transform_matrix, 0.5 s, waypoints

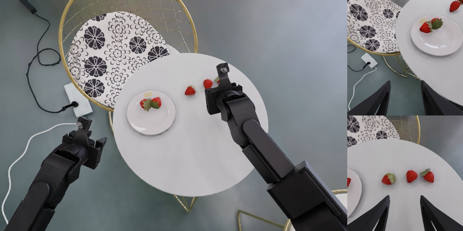R 596 -139 100, 71 16 -68, 21 -98 -1, 46. L 470 211 84, 68 -32 -66, -44 -90 -1, 46. Camera 192 30 851, 40 -5 -91, -6 -100 3
right matrix: 0.668 0.212 0.714 0.596 0.137 -0.977 0.162 -0.139 0.732 -0.011 -0.681 0.100; gripper: 0.046
left matrix: 0.590 -0.436 0.679 0.470 -0.294 -0.900 -0.322 0.211 0.752 -0.010 -0.659 0.084; gripper: 0.046

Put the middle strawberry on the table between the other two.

right matrix: 0.662 0.207 0.721 0.580 0.140 -0.978 0.152 -0.150 0.736 0.000 -0.677 0.106; gripper: 0.047
left matrix: 0.590 -0.436 0.679 0.470 -0.295 -0.900 -0.322 0.211 0.752 -0.010 -0.659 0.084; gripper: 0.047
